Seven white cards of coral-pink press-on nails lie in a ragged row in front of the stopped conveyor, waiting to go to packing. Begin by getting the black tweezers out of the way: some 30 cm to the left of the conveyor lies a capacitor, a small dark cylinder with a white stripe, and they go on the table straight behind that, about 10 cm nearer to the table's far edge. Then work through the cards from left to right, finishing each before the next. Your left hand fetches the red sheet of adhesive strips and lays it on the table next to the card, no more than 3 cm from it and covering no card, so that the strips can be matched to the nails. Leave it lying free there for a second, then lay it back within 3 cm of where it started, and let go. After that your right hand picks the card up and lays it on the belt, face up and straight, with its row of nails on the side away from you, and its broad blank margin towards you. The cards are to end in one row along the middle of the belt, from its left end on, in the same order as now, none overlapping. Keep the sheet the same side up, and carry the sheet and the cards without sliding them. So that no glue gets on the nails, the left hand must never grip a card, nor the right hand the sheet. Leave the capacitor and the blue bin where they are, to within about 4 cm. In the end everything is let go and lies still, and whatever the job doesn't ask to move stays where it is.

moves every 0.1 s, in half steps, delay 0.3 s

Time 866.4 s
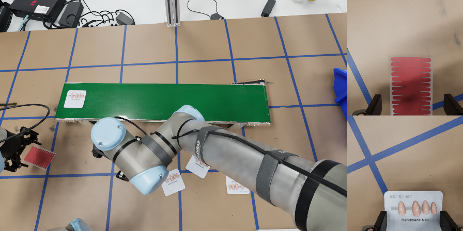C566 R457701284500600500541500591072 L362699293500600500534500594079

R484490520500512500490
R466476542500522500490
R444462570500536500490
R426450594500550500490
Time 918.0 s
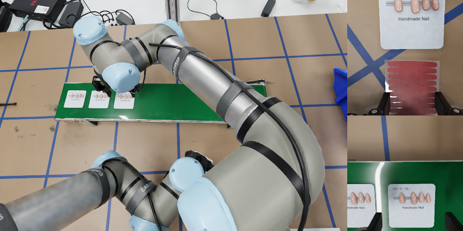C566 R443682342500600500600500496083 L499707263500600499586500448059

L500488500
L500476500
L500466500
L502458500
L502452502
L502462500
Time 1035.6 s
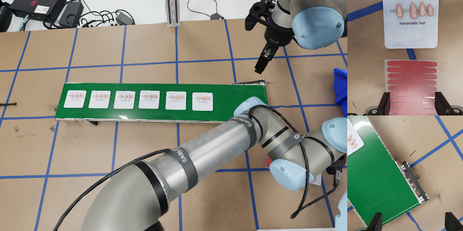C566 R563657356499600500555501584083 L583701285500600500471500404059

hold
hold
hold
L492502504500498500490
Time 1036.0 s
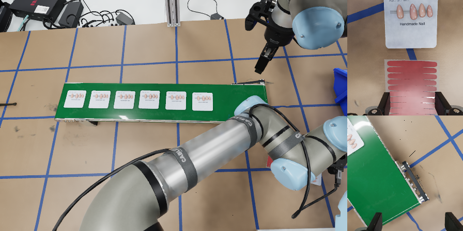C566 R563657356499600500555501584083 L583699285500600500471500404059

L472498514500490500490
L442492530498476500490
L402484546498462500490
L362476558498444500490
L322472567500430500490
L286470565500416500490
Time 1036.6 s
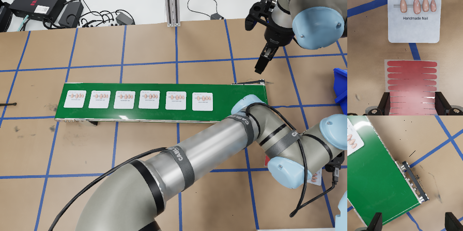C566 R563657356499600500555501584083 L580699287500600500475500403059

L254472557500406500490
L302480539500426500490
L286484523500420500490
L270488505500414500490
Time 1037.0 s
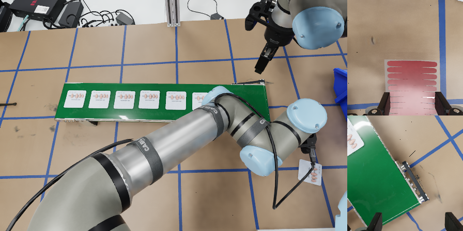C566 R563657356499600500555501584083 L560696295500600500502500400059

L244492487500404500490
L294496483500422498490
L286502465500418498490
L286508447500416500490
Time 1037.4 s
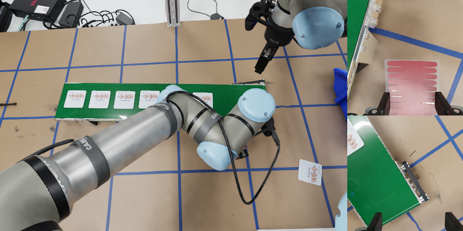C566 R563657356499600500555501584083 L534693299500600500536500407059

L278514429498410500490
L282518415498410500490
L300522407498414500490
L328524409500424500490
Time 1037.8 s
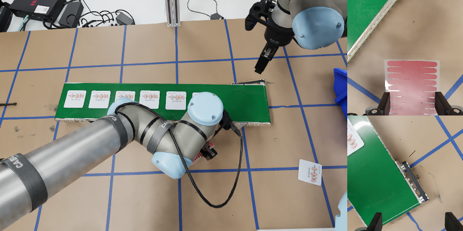C566 R563657356499600500555501584083 L507693296500600500566500425059

L362524416500438500490
L400520434500454500490
L438514456500470500490
L464510472500482500490
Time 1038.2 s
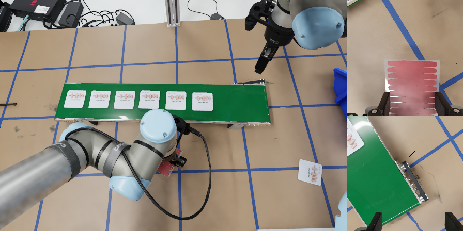C566 R563657356499600500555501584083 L480695285500600500590500456059

L482506484500490500490
L492504492
L496502496
L498502498
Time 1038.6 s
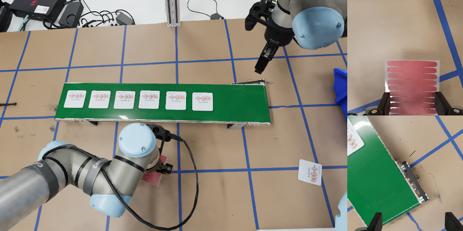C566 R563657356499600500555501584083 L473697280500600500595500467059

L492502502500496500490
L474502518500488500490
L444502540498474500490
L406504564498458500490
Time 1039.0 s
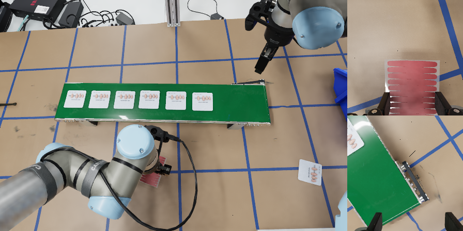C566 R563657356499600500555501584083 L472697280500600500595500469059

L364504586498440500490
L322506599500424500490
L284508603500410500490
L250508599500400500490
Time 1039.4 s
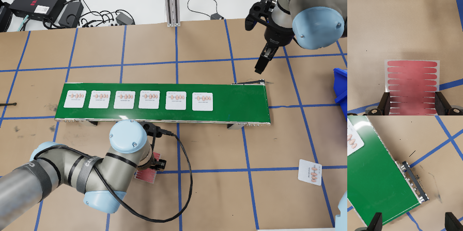C566 R563657356499600500555501584083 L464697285500600500598500481059

L298506573500420500490
L280506559500416500490
L264506543500410500490
L236506527500400500490
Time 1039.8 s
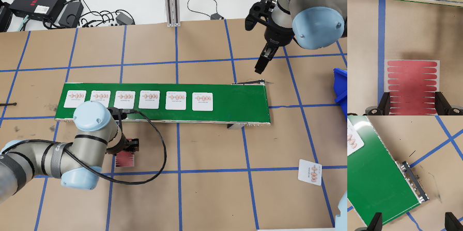C566 R563657356499600500555501584083 L438698298500600500598500518059

L288504517500420500490
L278504499500416500490
L278504481500416500490
L272504467500412500490
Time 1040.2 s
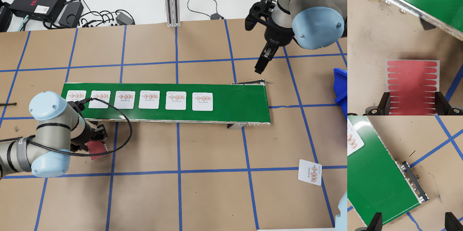C566 R563657356499600500555501584083 L410699303500600500585500553059

L276504453500412500490
L298504447500420500490
L334502447500432500490
L378502456500450500490
